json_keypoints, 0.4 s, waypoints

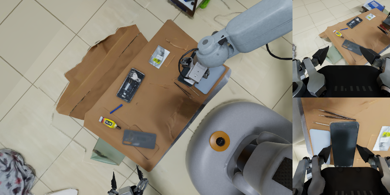R 399 -193 50, -1 2 -100, 100 4 -1, 77. L 417 306 162, 57 -45 -68, -61 -79 0, 92. Camera 476 66 966, 3 -5 -100, -83 -55 0
{"right": {"points": [399.9, -195.8, 170.2, 350.2, -195.0, 50.8, 447.0, -191.3, 49.8]}, "left": {"points": [347.7, 359.6, 243.9, 382.2, 261.4, 162.0, 451.1, 350.0, 161.6]}}

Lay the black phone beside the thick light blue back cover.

{"right": {"points": [398.4, -221.0, 152.9, 356.2, -216.3, 33.1, 439.4, -224.1, 32.7]}, "left": {"points": [347.3, 359.7, 243.3, 382.0, 261.2, 161.8, 450.7, 349.9, 161.2]}}
